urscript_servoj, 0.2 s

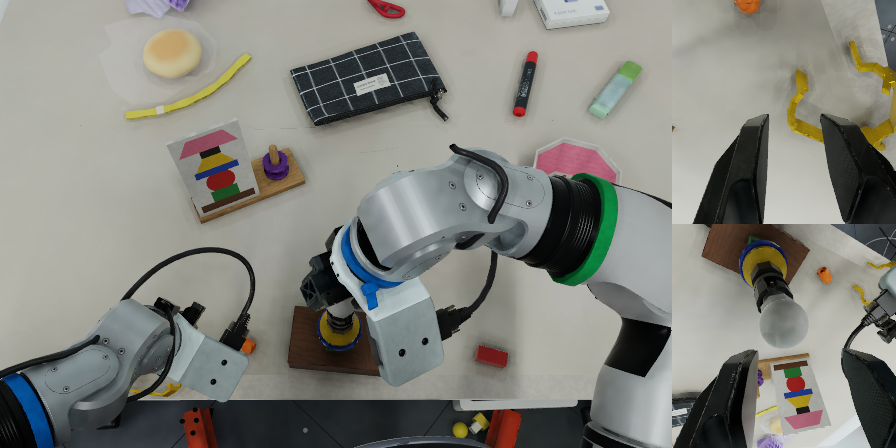R joints -117 -42 67 2 19 -34 91, 233 6 215, 13 25 -96, -31 93 20, 51. L joints -111 90 -119 -39 -1 22 -52, 248 186 71, 24 3 -97, -78 60 -18, 29. Camera 76 32 671, 43 -7 -90, -15 -99 0
servoj([-2.0465, -0.7287, 1.1713, 0.0278, 0.3290, -0.5913, 1.5941]) # right
rq_move(98) # right
servoj([-1.9409, 1.5792, -2.0691, -0.6889, -0.0228, 0.3862, -0.9051]) # left
rq_move(166) # left

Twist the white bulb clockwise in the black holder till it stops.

servoj([-2.1960, -0.6554, 1.3256, 0.1031, 0.3558, -0.8242, 1.6039]) # right
rq_move(100) # right
servoj([-1.9412, 1.5798, -2.0703, -0.6815, -0.0212, 0.3835, -0.9091]) # left
rq_move(168) # left
